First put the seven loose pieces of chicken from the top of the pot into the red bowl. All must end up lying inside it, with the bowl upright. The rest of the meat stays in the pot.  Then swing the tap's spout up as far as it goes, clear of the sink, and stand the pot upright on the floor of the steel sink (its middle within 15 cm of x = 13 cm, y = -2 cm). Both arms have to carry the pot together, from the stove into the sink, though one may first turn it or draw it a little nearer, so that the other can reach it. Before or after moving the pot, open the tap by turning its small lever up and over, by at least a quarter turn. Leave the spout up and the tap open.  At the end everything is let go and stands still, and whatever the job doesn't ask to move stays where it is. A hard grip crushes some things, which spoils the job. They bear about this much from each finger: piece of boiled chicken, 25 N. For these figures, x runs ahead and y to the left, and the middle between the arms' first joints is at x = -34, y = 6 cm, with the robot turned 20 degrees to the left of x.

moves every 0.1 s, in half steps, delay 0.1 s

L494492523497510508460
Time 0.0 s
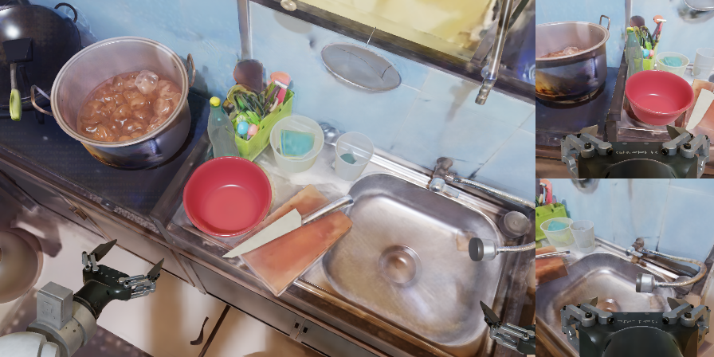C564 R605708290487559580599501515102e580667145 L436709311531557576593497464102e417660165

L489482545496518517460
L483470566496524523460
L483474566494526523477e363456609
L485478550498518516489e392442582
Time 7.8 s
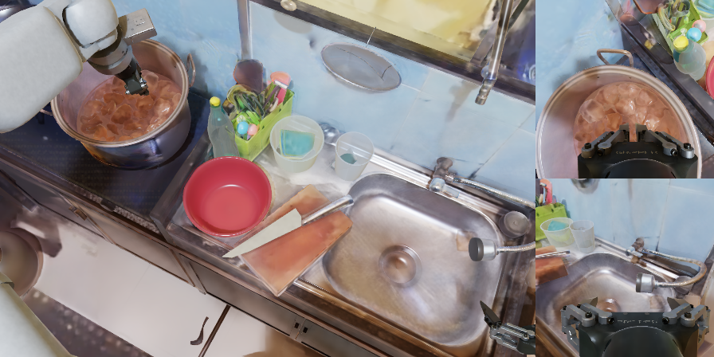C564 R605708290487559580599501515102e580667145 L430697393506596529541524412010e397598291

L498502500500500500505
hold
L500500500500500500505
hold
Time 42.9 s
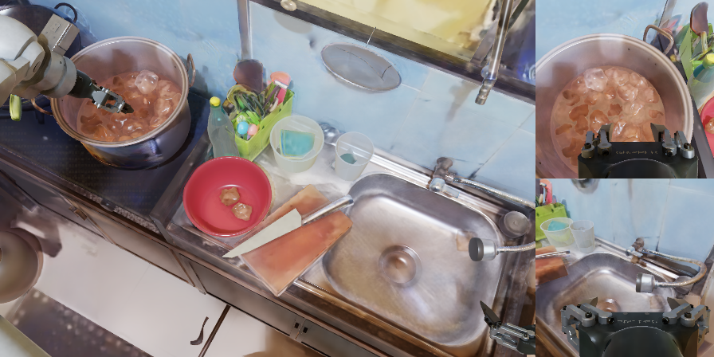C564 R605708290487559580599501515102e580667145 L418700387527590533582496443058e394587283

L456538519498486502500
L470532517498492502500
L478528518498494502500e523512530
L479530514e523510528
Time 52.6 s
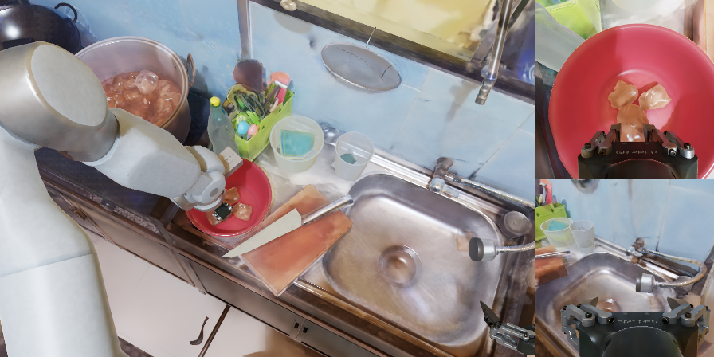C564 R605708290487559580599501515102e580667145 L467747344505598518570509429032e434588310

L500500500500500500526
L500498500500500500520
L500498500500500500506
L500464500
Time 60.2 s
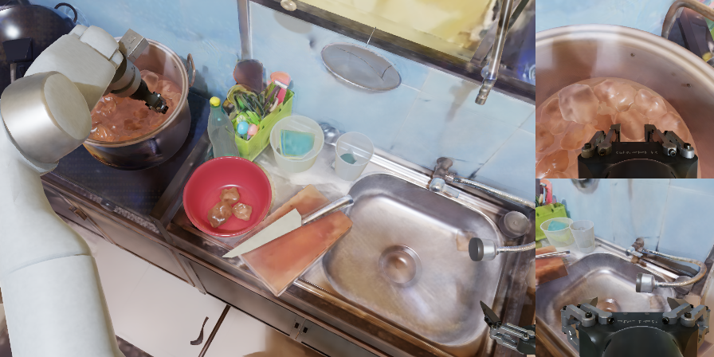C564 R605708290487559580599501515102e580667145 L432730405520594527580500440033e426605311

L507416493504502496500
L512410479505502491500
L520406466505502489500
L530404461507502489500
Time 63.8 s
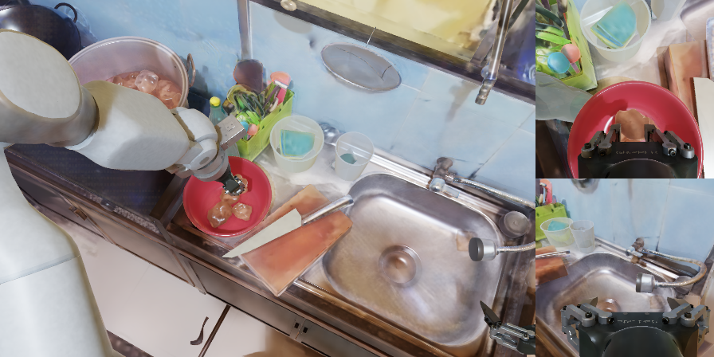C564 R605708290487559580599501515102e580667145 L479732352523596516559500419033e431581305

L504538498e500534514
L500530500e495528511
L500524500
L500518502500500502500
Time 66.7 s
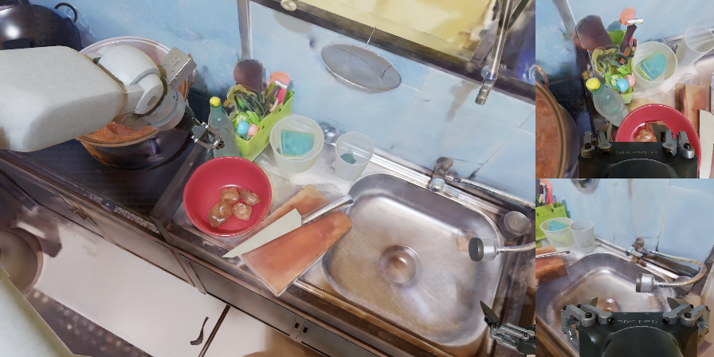C564 R605708290487559580599501515102e580667145 L467699367531591526574495432063e413569288

L464484538504484498500e512486497
L457486545506482499500
L442484557506476499500
L462486540504484498500
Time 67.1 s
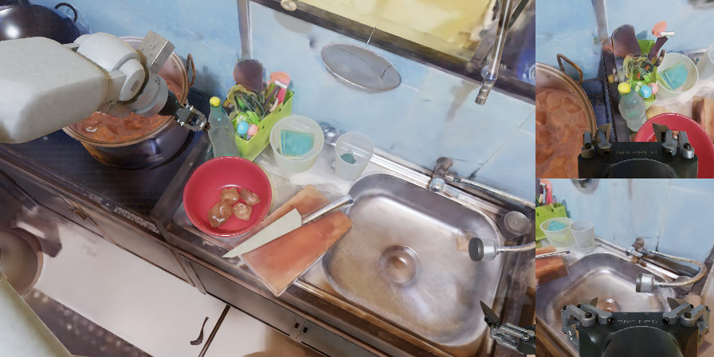C564 R605708290487559580599501515102e580667145 L459696375529590533581495442064e413568287

L462492540504484498500
L453498545504480498500e507504509
L443496554506476499500e509504511
L460496538504484502500
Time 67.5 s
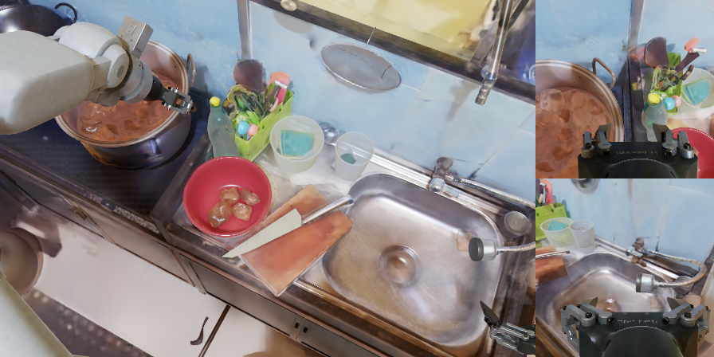C564 R605708290487559580599501515102e580667145 L450694384526588539588495453064e412569288

L462500538502484500500
L453504547504480500500
L446502556506478501500
L464500538504486500500
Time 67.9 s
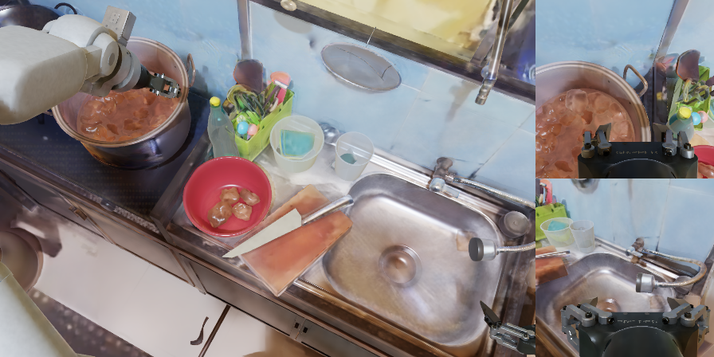C564 R605708290487559580599501515102e580667145 L442694393520587545594496465064e413571290

L466510538502488500500
L459522545502484500500e515524529
L449530550502482502500e518530532
L464518536502488502500
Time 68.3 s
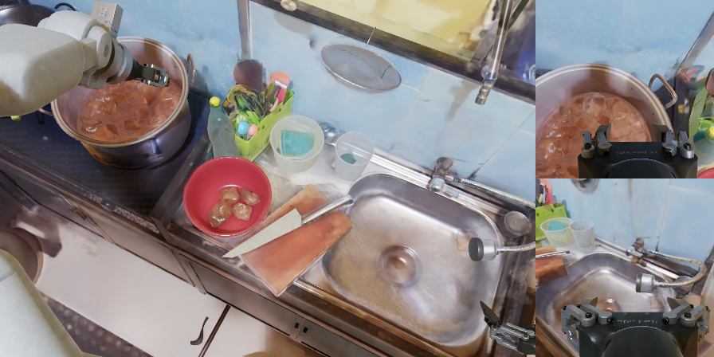C564 R605708290487559580599501515102e580667145 L434697401515586548597496475064e414576294

L467526534502490502500
L468538538502490502500
L462550538500490502500
L473532529500494502500
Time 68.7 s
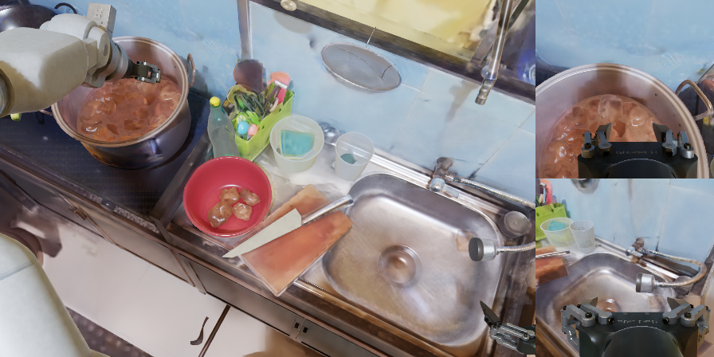C564 R605708290487559580599501515102e580667145 L427704408511586550598498483064e416582299

L480524524500496502500
L486526522
L486530518500496502500
L486522516
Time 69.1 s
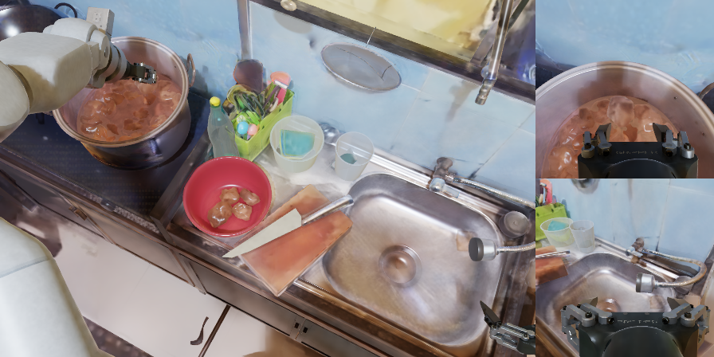C564 R605708290487559580599501515102e580667145 L423711413508586550599499485064e418589303

L493514513
L493512511
L495512509500498500500e515510510
L497510508e517508510
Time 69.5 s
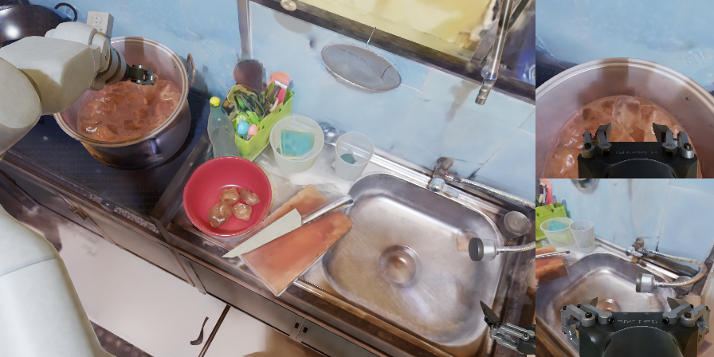C564 R605708290487559580599501515102e580667145 L421714415507586550599499487064e419593305

L495510507
L490512505
L492510505498498502500
L496504504
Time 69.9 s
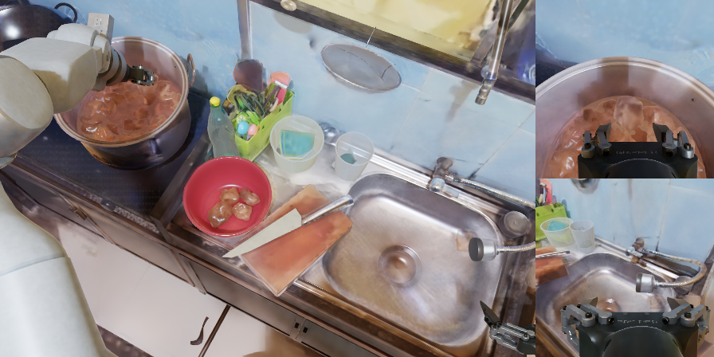C564 R605708290487559580599501515102e580667145 L420717416507587550599500488064e421595307

hold
hold
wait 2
L503522512
L504540522
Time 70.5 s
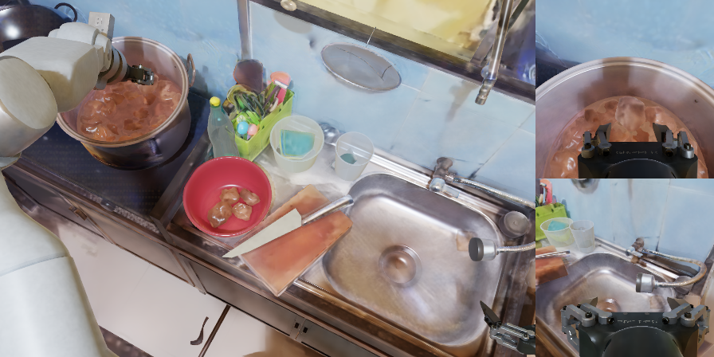C564 R605708290487559580599501515102e580667145 L420717417506587550599500488064e422596308

L502534516
L498520518
L500518520
L504524516
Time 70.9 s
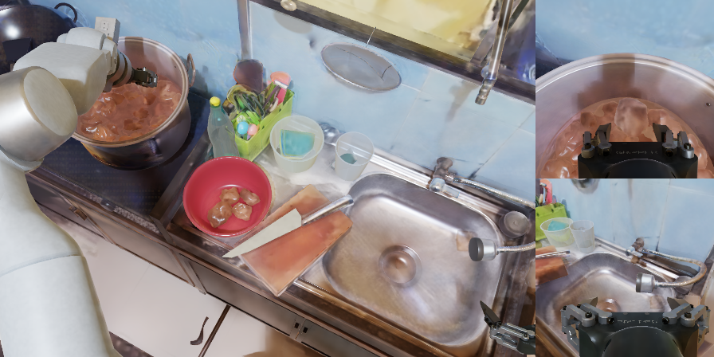C564 R605708290487559580599501515102e580667145 L420724420506587549599500488064e425603310

L501518512
L501510512
L501508510502500500495
L501510508502500500495
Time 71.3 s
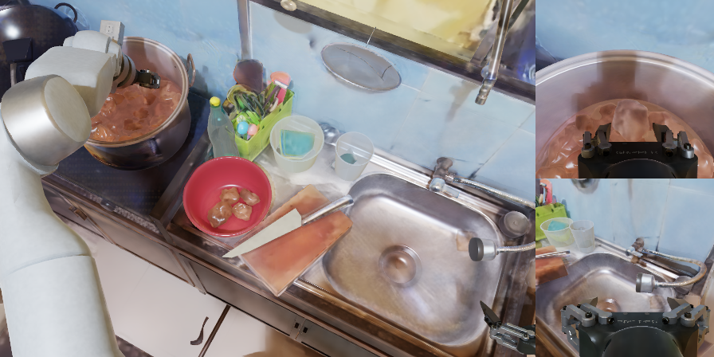C564 R605708290487559580599501515102e580667145 L420727422506587549599500488063e426608312

L501510508500500500490
L503510508500500500490
L503508510502500500490
L501506506500500500490
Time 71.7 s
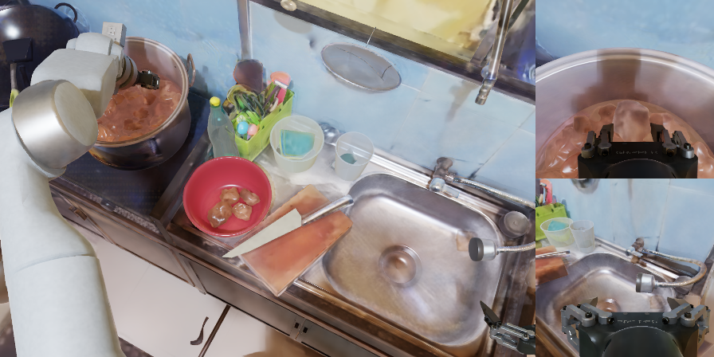C564 R605708290487559580599501515102e580667145 L420730423505587550599501488053e427611313

L500502502500502500490
L500496504500500500490
L500498502500500500490
L500498502502500500490
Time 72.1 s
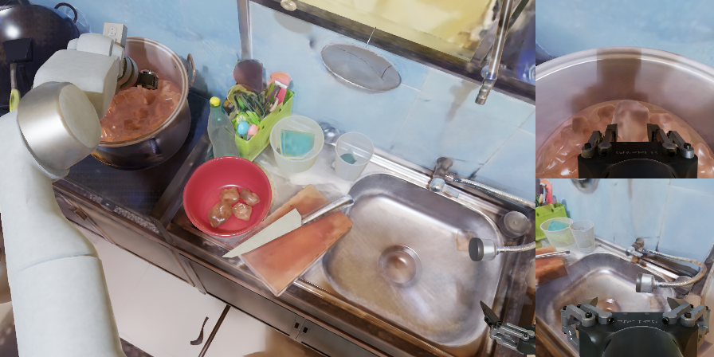C564 R605708290487559580599501515102e580667145 L420730424506587549599500488041e428613313

L502500500502500500490
L500500498500500500495
L498498500500500500495
L498498500500500500495
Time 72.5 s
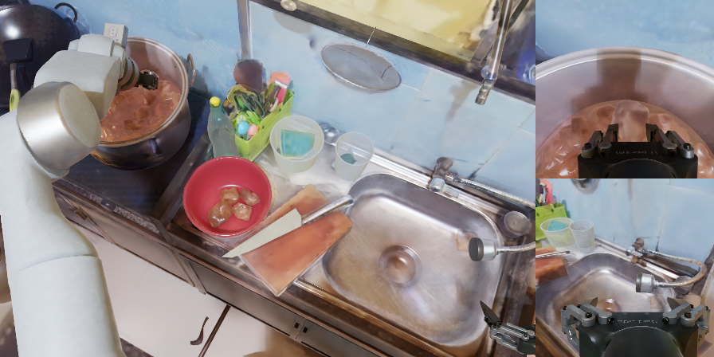C564 R605708290487559580599501515102e580667145 L421731424506587550599501488039e428612313

L498498500500500500505
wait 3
L500472498
L502444496
L514420480500500502500
L528416459500502504500
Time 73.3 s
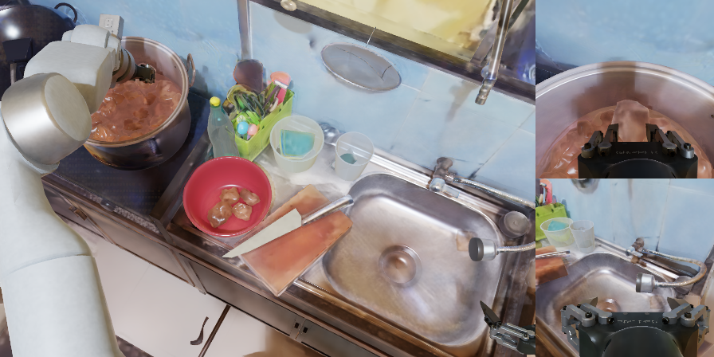C564 R605708290487559580599501515102e580667145 L421722423505586550599501488039e426605311

L546418437498504504500
L548422424498502504500
L554426420497504506500e474402442
L554428418497504506500e477414440
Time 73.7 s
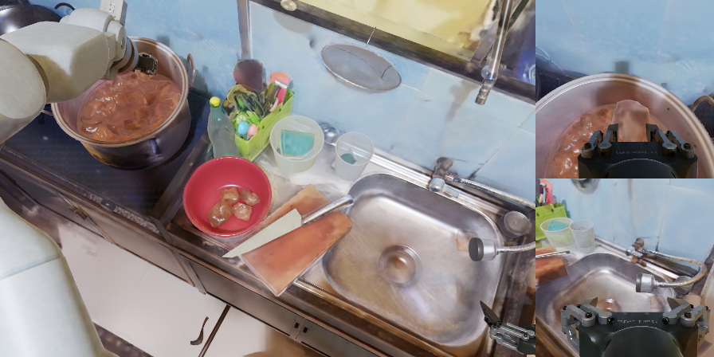C564 R605708290487559580599501515102e580667145 L427704413501586551599506487039e423583303

L554446426496506504500
L549466432496506504500
L541478433495506507500
L529484455496504504500
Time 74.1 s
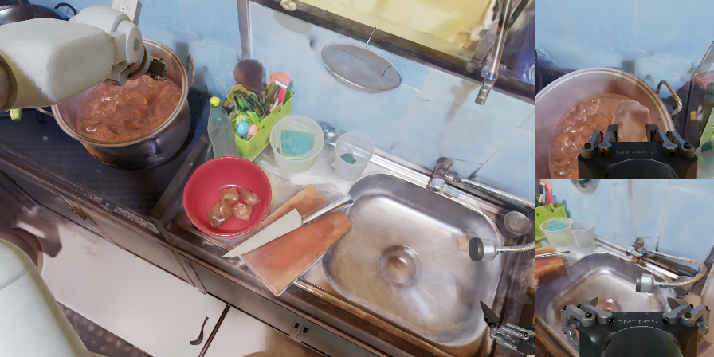C564 R605708290487559580599501515102e580667145 L436693400499587550598510484039e421570294

L531492454495506507500
L534500442493508509500
L545498433493510509500
L531500452494506505500
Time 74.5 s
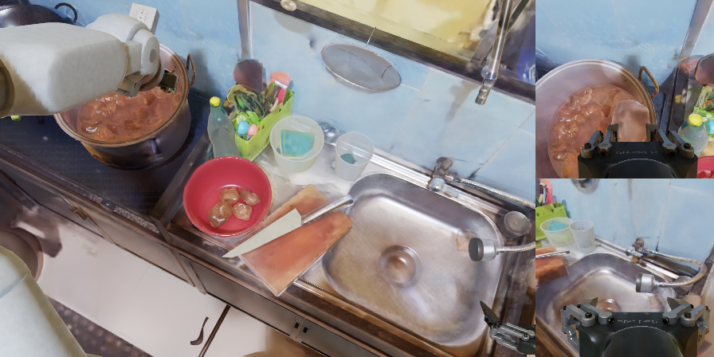C564 R605708290487559580599501515102e580667145 L442690390497588547597514480039e423564290

L531510452494506505500
L534514446493508509500
L545518435491510509500
L533512454495508507500
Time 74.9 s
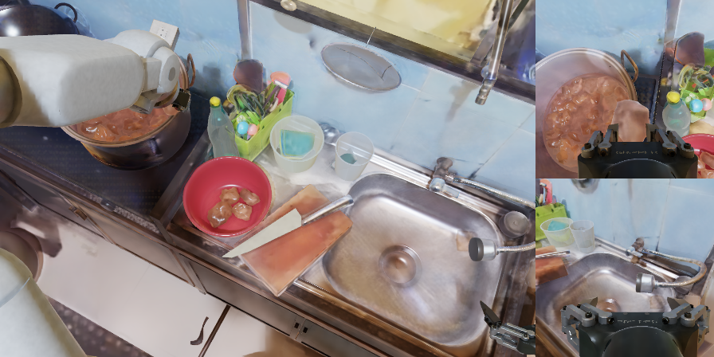C564 R605708290487559580599501515102e580667145 L448692380495590544595518474039e426560288

L528522457495506507500
L531534450495506507500
L540542441493510507500e513506513
L525532455492506505500e503508512
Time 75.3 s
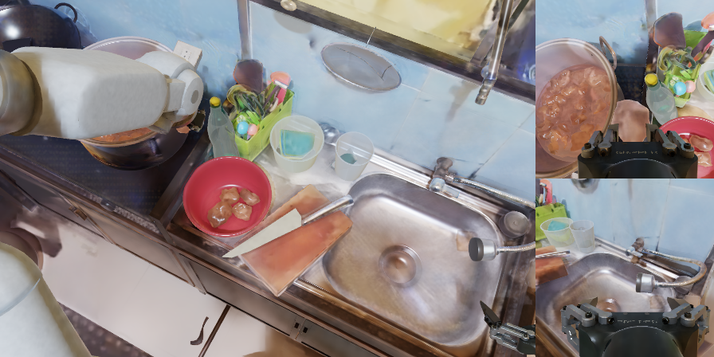C564 R605708290487559580599501515102e580667145 L454696371492591541593522469039e430558288

L524538463494506505500
L524550463496506504500
L529564453493506507500
L518544466494504505500
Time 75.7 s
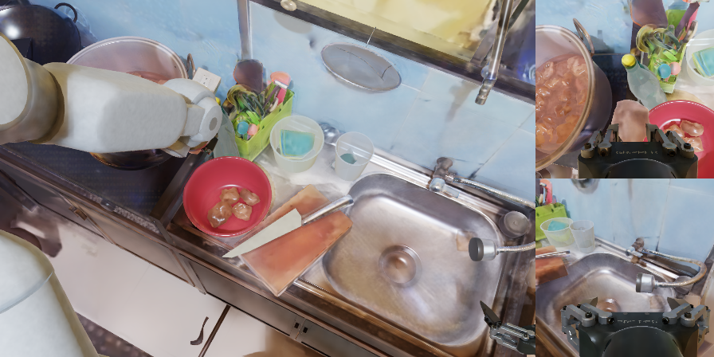C564 R605708290487559580599501515102e580667145 L459704364491592539591524465039e432561292

L518546476e493534525
L514560476498504504500e487546534
L518576466494504505500
L516550476
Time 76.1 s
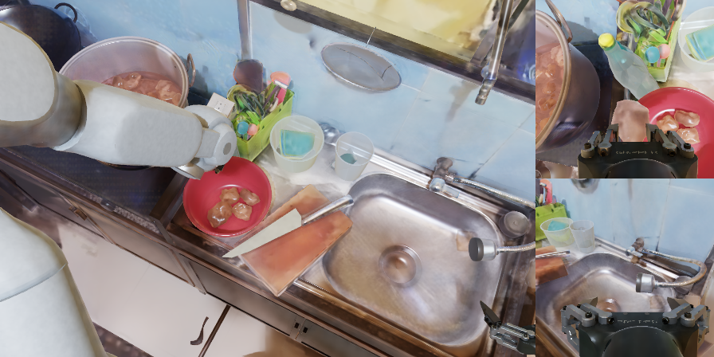C564 R605708290487559580599501515102e580667145 L462715359489592537589526463039e433568298

L510548485
L511560487500502502500e501550532
L510572479e502560536
L510552485
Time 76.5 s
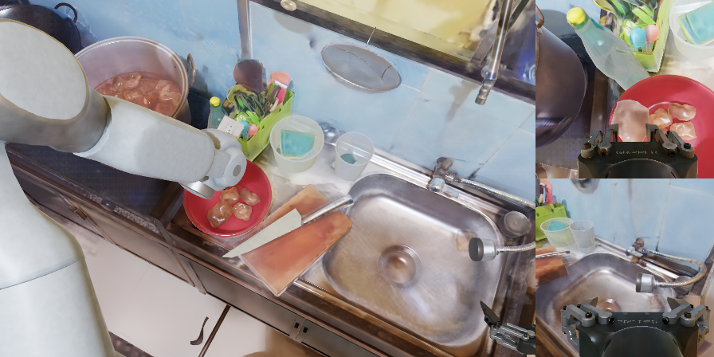C564 R605708290487559580599501515102e580667145 L464726355488592537588527461039e435576304

L507542491498500500500
L507538493
L507536491498502502500
L505530493
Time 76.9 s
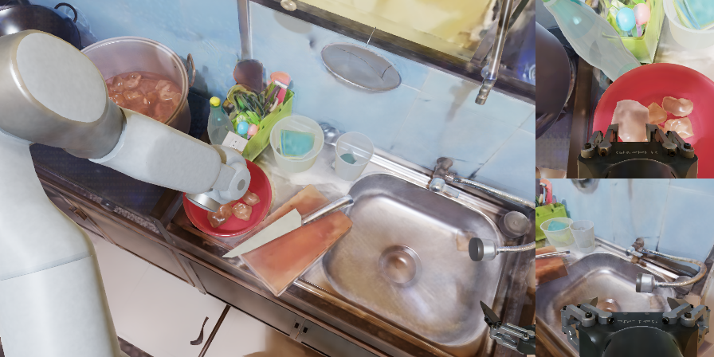C564 R605708290487559580599501515102e580667145 L465735353488593536588527461039e436583308

L508524495e495526511
L504520496e491524507
L503516494
L502514496
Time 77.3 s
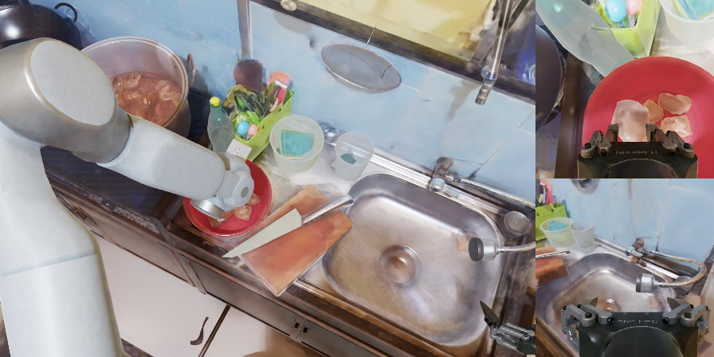C564 R605708290487559580599501515102e580667145 L466739352487593536588527460039e436587310

L504514496
L504516498
L504514498
L502508498
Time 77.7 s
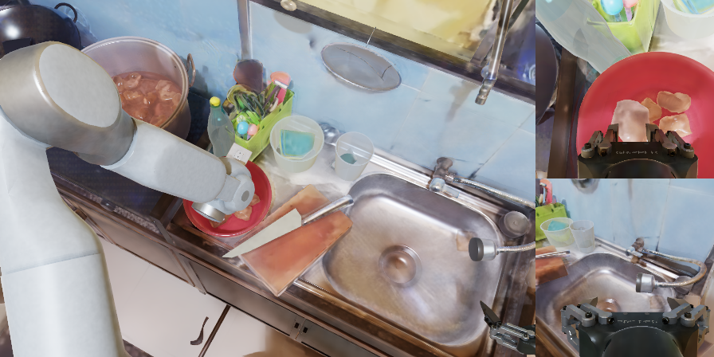C564 R605708290487559580599501515102e580667145 L466742352487593536588527460039e437589311

L502502498
L502502500
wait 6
L502498500500502502526
L500498500500502502526
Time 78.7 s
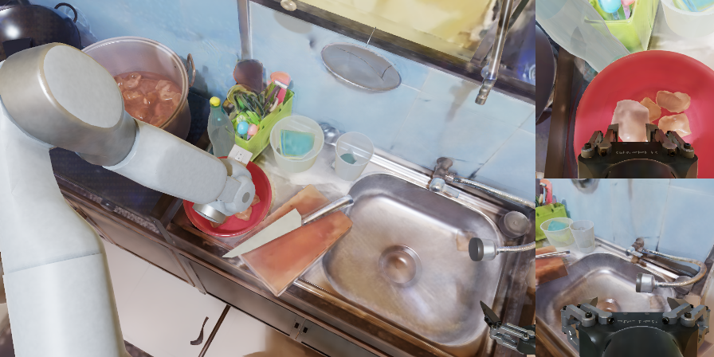C564 R605708290487559580599501515102e580667145 L467743351487592536587527460041e437590311

L500498500500500500520
L500496498500500500506
L498466498
L498434500
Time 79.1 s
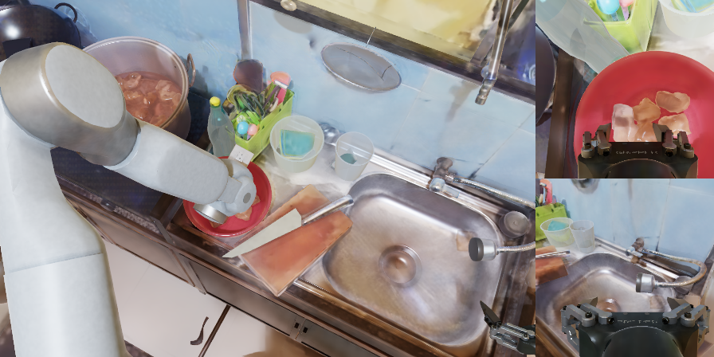C564 R605708290487559580599501515102e580667145 L467741351487592536587528459064e437588310

L491406511
L483394512500498498500e438434446
L474390519502498496500e423440438
L472390523503498494500
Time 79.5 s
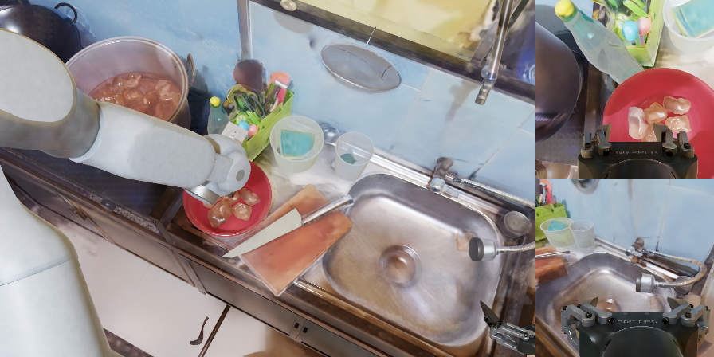C564 R605708290487559580599501515102e580667145 L464723353488593536588527460064e429577302

L465396530503498494500
L454402537503498492500
L437420551505496489496
L424432562509494487500
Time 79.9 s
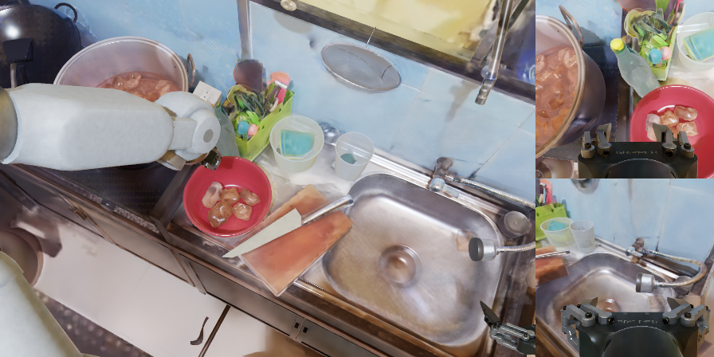C564 R605708290487559580599501515102e580667145 L457703360493593537589522461064e416568289

L426458558507494487500e461492458
L435474551505494487500e481492474
L437482549505494489500
L455486533505496493500
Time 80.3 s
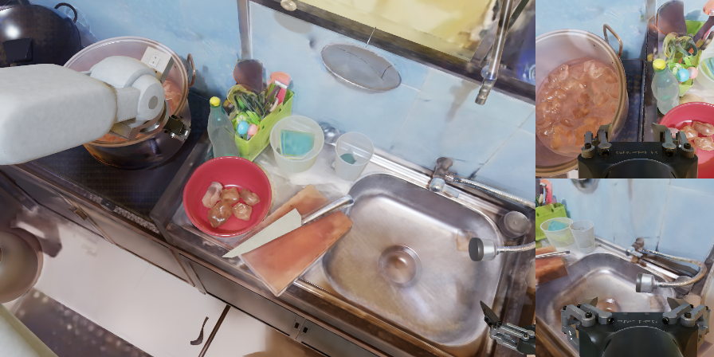C564 R605708290487559580599501515102e580667145 L443695371502591541592514465061e408567281

L455494533503496494500e500496496
L452496539503496490500e504498502
L431494554505494491500
L453498535504496496500
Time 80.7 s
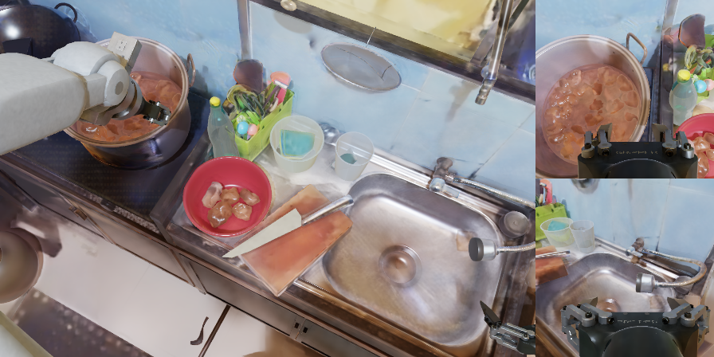C564 R605708290487559580599501515102e580667145 L434694379507590543594509467061e405568280

L455506531504496496500
L452512537503498494500e502514516
L435516547503496492500e502520522
L453510533
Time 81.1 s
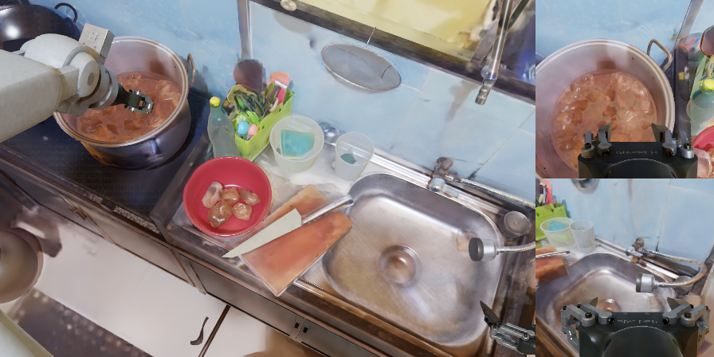C564 R605708290487559580599501515102e580667145 L427696385511589545595505468061e404571282

L455514533504496498500
L456526537
L440534543502496496500
L461518532
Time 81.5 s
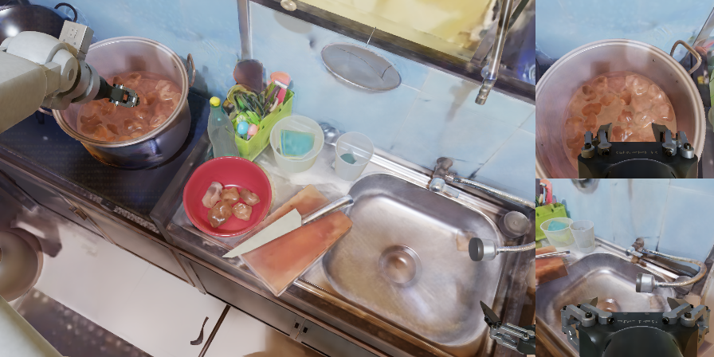C564 R605708290487559580599501515102e580667145 L419700391513588546595502469061e404576286

L459520531
L461532534e512534533
L452542537502500500500
L465526528
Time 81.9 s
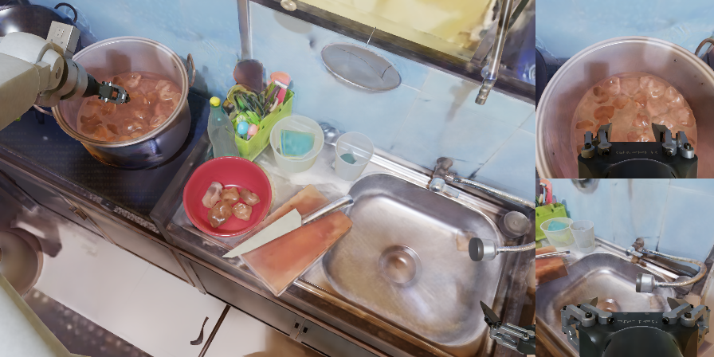C564 R605708290487559580599501515102e580667145 L411706397514587547595501470061e404583291

L469518525
L474518523
L474520521502498500500
L480514518
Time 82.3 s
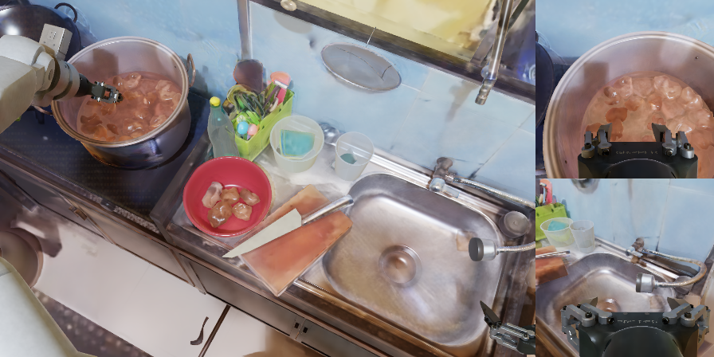C564 R605708290487559580599501515102e580667145 L405711402514587547595501470061e405589295

L486510516
L487510511
L491508511
L493506511
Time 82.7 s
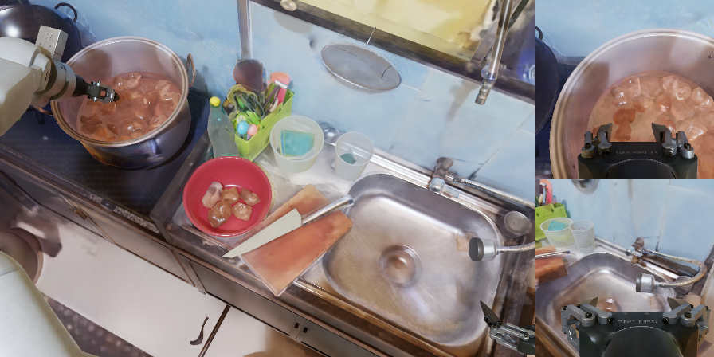C564 R605708290487559580599501515102e580667145 L402714404514587548596501471061e406593297

L493506511
L493506509
L495504507
L499500506
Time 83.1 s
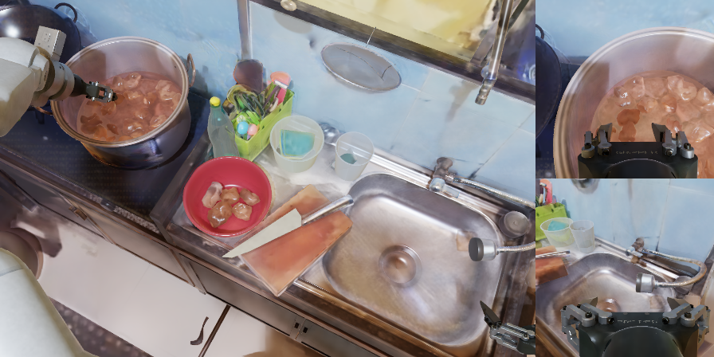C564 R605708290487559580599501515102e580667145 L401715405514587548596501471061e406595298

L502500504
L502500502
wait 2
L505522510500490498500
L506542515500482498500
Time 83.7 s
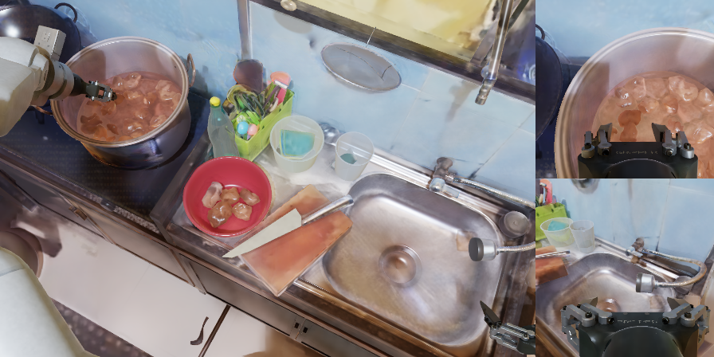C564 R605708290487559580599501515102e580667145 L400716406514586549596500472061e407596299

L507536507498488500500
L503526508500490502500
L501524514500488502500
L507530507498488500500
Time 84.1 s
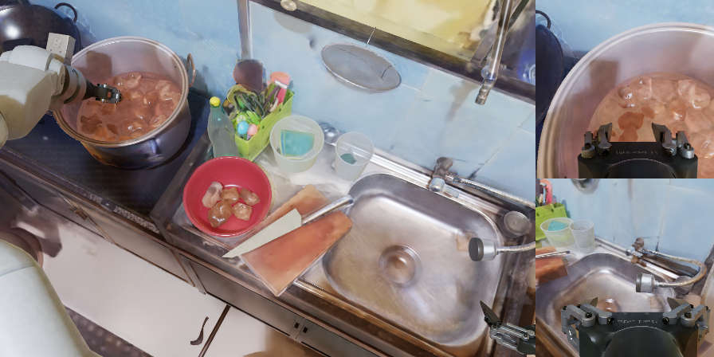C564 R605708290487559580599501515102e580667145 L401723409509586550598500482061e408601301

L503522508500490500500
L501514506502494500500
L501512506500498500495
L501512506500500500495
